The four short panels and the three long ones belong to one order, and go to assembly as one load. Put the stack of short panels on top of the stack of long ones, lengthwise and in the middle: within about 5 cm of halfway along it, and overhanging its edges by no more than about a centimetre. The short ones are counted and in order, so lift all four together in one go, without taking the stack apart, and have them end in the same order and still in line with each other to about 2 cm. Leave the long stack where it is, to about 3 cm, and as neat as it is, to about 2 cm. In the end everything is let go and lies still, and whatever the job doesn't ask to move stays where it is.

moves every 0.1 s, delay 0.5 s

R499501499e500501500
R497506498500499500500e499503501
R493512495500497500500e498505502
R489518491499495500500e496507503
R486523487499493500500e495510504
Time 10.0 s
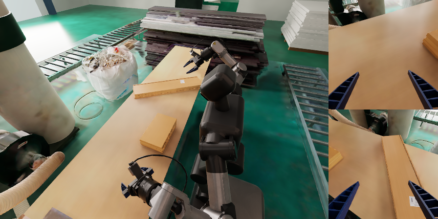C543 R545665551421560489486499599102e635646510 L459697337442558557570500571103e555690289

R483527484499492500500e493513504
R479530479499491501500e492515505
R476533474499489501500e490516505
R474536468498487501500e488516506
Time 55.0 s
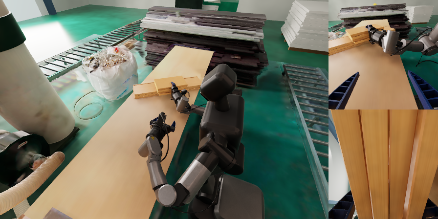C543 R516708555475505597500600495085e599717474 L505692431535524590593501463102e508680309

R499504501
R499504501
R499504501
R499504501
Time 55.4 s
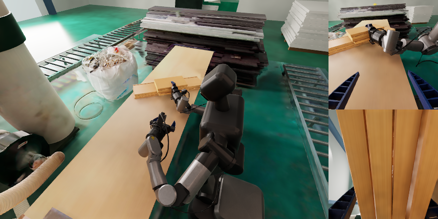C543 R515707555475505597500600495091e599717475 L505692431535524590593501463102e508680309

R499504501
R499503500
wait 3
R503501492
R505502484
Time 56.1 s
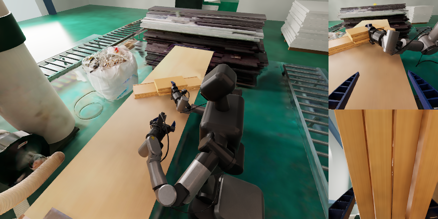C543 R515707555474505597500600495091e599717475 L505692431535524590593501463102e508680309

R507502475499500499500
R508502470
R507500468
R507501469498500500500
R505498476
R504495482
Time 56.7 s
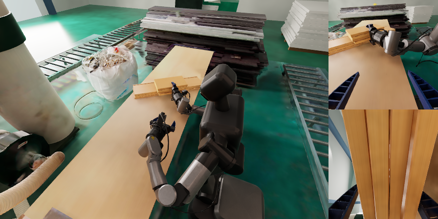C543 R517708550475505597502600495091e601718472 L505692431535524590593501463102e508680309

R502491491
R501490497
R499491502
R498493506
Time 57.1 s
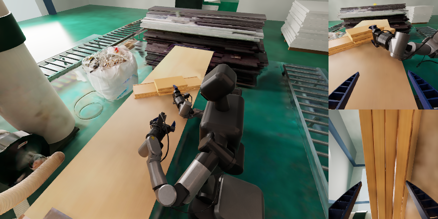C543 R520707538475507597502600493091e603719467 L505692431535524590593501463102e508680309

R498495507
R499496507
R498499506
R498499507e497500499
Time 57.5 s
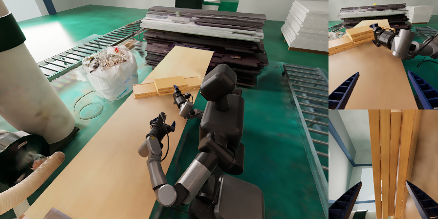C543 R521704536475507596502600493091e603719465 L505692431535524590593501463102e508680309

R497499510
R498499512
R498499513
R498499513
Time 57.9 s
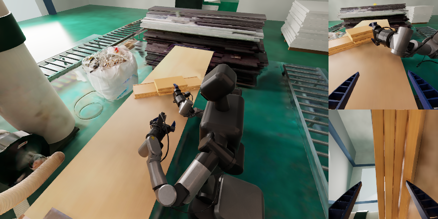C543 R520703539475507596502600493091e602719467 L505692431535524590593501463102e508680309

R497499513
R497499513
R497498513
R498498513
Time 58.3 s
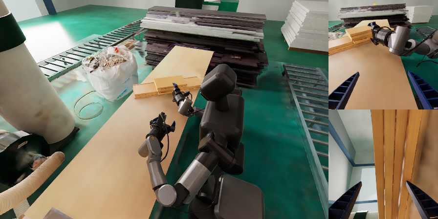C543 R519703543474507596502600493092e601719468 L505692431535524590593501463102e508680309

R498498514
R498498513
R499499509
R499499507
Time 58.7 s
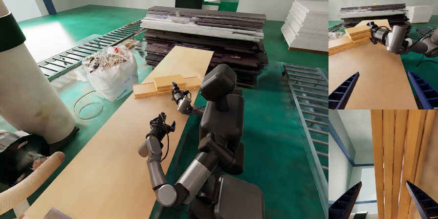C543 R517703547474507596502600493092e599718470 L505692431535524590593501463102e508680309

R499499507
R499499507
R499499507
R499499504
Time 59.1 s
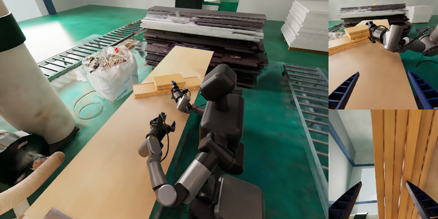C543 R516703551474507596502600493092e598717473 L505692431535524590593501463102e508680309

R499499504
R499499505
R499499506
R500499504
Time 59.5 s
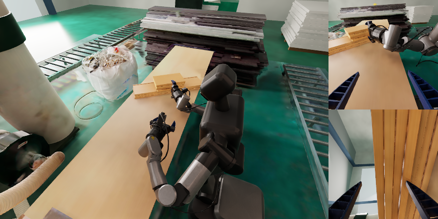C543 R516703554474507596502600493092e598717474 L505692431535524590593501463102e508680309

R501499502
hold
hold
hold
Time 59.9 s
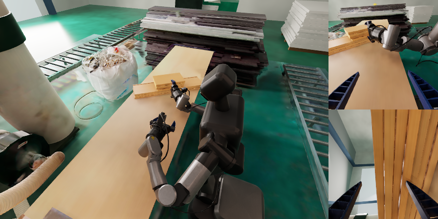C543 R515703555474507596502600493092e597717474 L505692431535524590593501463102e508680309

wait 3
R502498497
R503498492
R504494482
R506490476498500500500
R506481473
R506476471
R505474475499499501500
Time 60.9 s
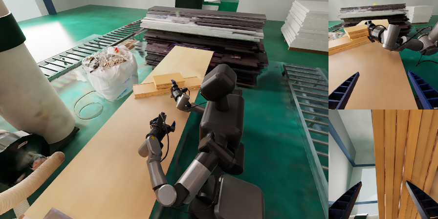C543 R516703554475507597502600493092e597717474 L505692431535524590593501463102e508680309

R503474480498499500500
R501484490e489502491
R498493496e495502492
hold
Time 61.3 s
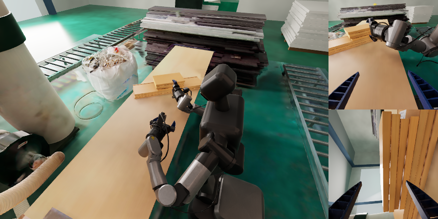C543 R519696544476508597503600492092e597718470 L505692431535524590593501463102e508680309

hold
hold
hold
hold
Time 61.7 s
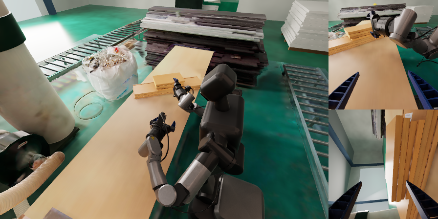C543 R520690539475510596503599490092e594719468 L505692431535524590593501463102e508680309

hold
hold
hold
hold
